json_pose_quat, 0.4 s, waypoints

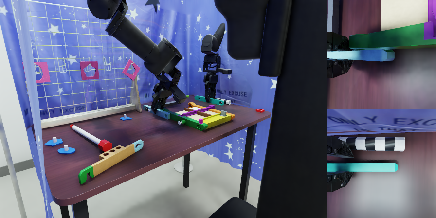R 393 -334 17, -1 -1 -100, -3 100 -1, 29. L 398 76 22, 51 -4 -86, 0 100 -4, 16. Camera -332 594 281, 76 -59 -27, -61 -79 -1
{"right": {"position": [0.393, -0.334, 0.017], "rotation": [0.006, 0.017, -1.000, 0.006], "gripper": 0.029}, "left": {"position": [0.398, 0.076, 0.022], "rotation": [0.263, -0.006, 0.965, -0.020], "gripper": 0.016}}

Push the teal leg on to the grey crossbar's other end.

{"right": {"position": [0.396, -0.332, 0.017], "rotation": [0.004, 0.017, -1.000, 0.005], "gripper": 0.027}, "left": {"gripper": 0.000}}
